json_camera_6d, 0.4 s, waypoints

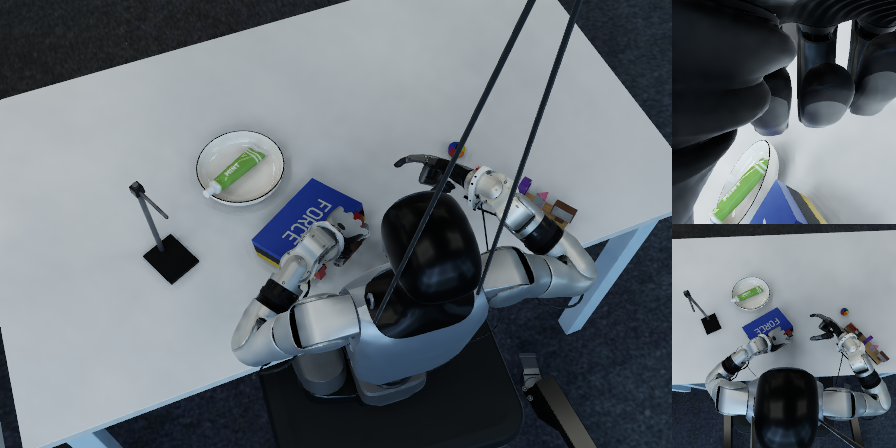R 133 -63 1355, -93 37 -1, -33 -81 49, 75, tips -33 51 135, -30 144 128, -32 75 77, -47 78 73, -57 80 60. L 19 50 1411, 3 61 79, 61 -64 46, 59, tips 8 62 135, 7 136 131, 14 82 77, 29 84 75, 42 84 66. Camera 1305, 0 -51 -86
{"right": {"position": [0.133, -0.063, 1.355], "rotation": [-0.178, -0.460, -0.870, -0.325, -0.807, 0.493], "gripper": 0.075, "thumb": [-0.033, 0.051, 0.135], "index": [-0.030, 0.144, 0.128], "middle": [-0.032, 0.075, 0.077], "ring": [-0.047, 0.078, 0.073], "little": [-0.057, 0.080, 0.060]}, "left": {"position": [0.019, 0.050, 1.411], "rotation": [-0.790, -0.472, 0.392, 0.612, -0.640, 0.464], "gripper": 0.059, "thumb": [0.008, 0.062, 0.135], "index": [0.007, 0.136, 0.131], "middle": [0.014, 0.082, 0.077], "ring": [0.029, 0.084, 0.075], "little": [0.042, 0.084, 0.066]}}

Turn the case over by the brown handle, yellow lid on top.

{"right": {"position": [0.135, -0.065, 1.353], "rotation": [-0.164, -0.468, -0.868, -0.320, -0.807, 0.496], "gripper": 0.079, "thumb": [-0.033, 0.051, 0.135], "index": [-0.030, 0.144, 0.128], "middle": [-0.032, 0.075, 0.077], "ring": [-0.047, 0.078, 0.073], "little": [-0.057, 0.080, 0.060]}, "left": {"position": [0.045, 0.000, 1.391], "rotation": [-0.873, -0.160, 0.461, 0.410, -0.752, 0.516], "gripper": 0.016, "thumb": [0.008, 0.062, 0.135], "index": [0.006, 0.137, 0.131], "middle": [0.014, 0.082, 0.077], "ring": [0.029, 0.084, 0.075], "little": [0.042, 0.084, 0.066]}}
